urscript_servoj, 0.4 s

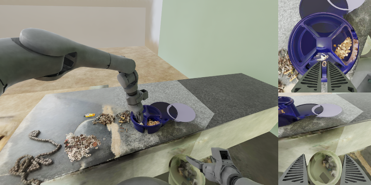R joints -99 -2 15 -151 6 -58 10, 352 -298 11, 71 1 -71, 1 -100 0, 119. L joints -52 16 122 -72 -113 57 0, 559 23 80, 11 -16 -98, -74 -67 3, 16. Base. Camera 39 24 637, 84 0 -55, 0 -100 0
servoj([-1.7308, -0.0426, 0.2561, -2.6372, 0.1082, -1.0036, 0.1673]) # right
rq_move(2) # right
servoj([-0.9081, 0.2743, 2.1233, -1.2552, -1.9768, 0.9889, 0.0069]) # left
rq_move(222) # left
set_base([0.000, 0.000, 0.0000])

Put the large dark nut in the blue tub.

servoj([-0.8638, 0.2441, 2.1333, -1.2063, -1.9492, 0.9635, -0.0110]) # left
rq_move(227) # left
set_base([0.000, 0.000, -0.0001])
